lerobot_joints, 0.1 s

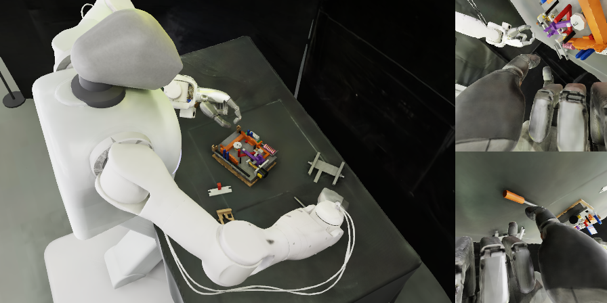R joints 67 -60 3 67 -100 0 24, 505 -312 59, 1 32 -95, -99 -11 -5, 27, tips -49 -78 198, -45 -111 197, -27 -77 97, -8 -80 92, 11 -86 81. L joints 84 -55 -30 117 -58 -46 -12, 395 40 151, 17 -81 -56, 96 26 -9, 15, tips -45 81 193, -45 104 191, -27 78 98, -5 79 94, 13 85 84. Camera -59 -776 1223, 29 53 -80, 89 -46 1
{"right_j1.pos": 67.4, "right_j2.pos": -59.9, "right_j3.pos": 3.3, "right_j4.pos": 67.0, "right_j5.pos": -100.3, "right_j6.pos": 0.1, "right_j7.pos": 23.6, "right_grip.pos": 28, "right_thumb_x.pos": -49.2, "right_thumb_y.pos": -77.6, "right_thumb_z.pos": 198.0, "right_index_x.pos": -45.4, "right_index_y.pos": -111.2, "right_index_z.pos": 197.2, "right_middle_x.pos": -27.2, "right_middle_y.pos": -76.9, "right_middle_z.pos": 96.7, "right_ring_x.pos": -7.6, "right_ring_y.pos": -79.5, "right_ring_z.pos": 91.6, "right_little_x.pos": 11.3, "right_little_y.pos": -86.4, "right_little_z.pos": 81.4, "left_j1.pos": 83.9, "left_j2.pos": -55.3, "left_j3.pos": -29.9, "left_j4.pos": 117.0, "left_j5.pos": -57.6, "left_j6.pos": -46.0, "left_j7.pos": -11.6, "left_grip.pos": 15, "left_thumb_x.pos": -44.5, "left_thumb_y.pos": 81.1, "left_thumb_z.pos": 192.8, "left_index_x.pos": -45.3, "left_index_y.pos": 103.5, "left_index_z.pos": 191.5, "left_middle_x.pos": -26.6, "left_middle_y.pos": 77.9, "left_middle_z.pos": 98.5, "left_ring_x.pos": -5.4, "left_ring_y.pos": 79.4, "left_ring_z.pos": 93.7, "left_little_x.pos": 12.5, "left_little_y.pos": 85.4, "left_little_z.pos": 84.2}

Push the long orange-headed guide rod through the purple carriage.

{"right_j1.pos": 67.7, "right_j2.pos": -59.6, "right_j3.pos": 3.0, "right_j4.pos": 65.2, "right_j5.pos": -101.6, "right_j6.pos": -0.3, "right_j7.pos": 23.6, "right_grip.pos": 32, "right_thumb_x.pos": -48.9, "right_thumb_y.pos": -78.1, "right_thumb_z.pos": 197.8, "right_index_x.pos": -45.2, "right_index_y.pos": -110.8, "right_index_z.pos": 197.1, "right_middle_x.pos": -27.2, "right_middle_y.pos": -76.9, "right_middle_z.pos": 96.7, "right_ring_x.pos": -7.5, "right_ring_y.pos": -79.5, "right_ring_z.pos": 91.7, "right_little_x.pos": 11.3, "right_little_y.pos": -86.4, "right_little_z.pos": 81.4, "left_j1.pos": 83.9, "left_j2.pos": -55.3, "left_j3.pos": -29.9, "left_j4.pos": 117.0, "left_j5.pos": -57.6, "left_j6.pos": -46.0, "left_j7.pos": -11.6, "left_grip.pos": 18, "left_thumb_x.pos": -44.2, "left_thumb_y.pos": 81.6, "left_thumb_z.pos": 192.6, "left_index_x.pos": -45.2, "left_index_y.pos": 103.0, "left_index_z.pos": 191.2, "left_middle_x.pos": -26.6, "left_middle_y.pos": 77.9, "left_middle_z.pos": 98.5, "left_ring_x.pos": -5.4, "left_ring_y.pos": 79.4, "left_ring_z.pos": 93.7, "left_little_x.pos": 12.5, "left_little_y.pos": 85.4, "left_little_z.pos": 84.2}
